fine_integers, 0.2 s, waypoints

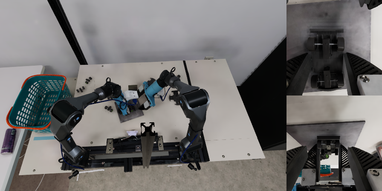R 279 -41 203, -15 62 -77, -98 -21 2, 67. L 262 36 164, 3 -20 -98, -98 -21 1, 49. Camera -172 -49 1061, 50 -2 -86, -5 -100 -1
27886,-4140,20285,-20291,16548,7521,6677,26199,3564,16381,23304,-18827,2234,4891

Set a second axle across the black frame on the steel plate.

27554,-4442,20728,-22275,13867,5564,6808,26328,4290,19345,23586,-18515,2256,3586
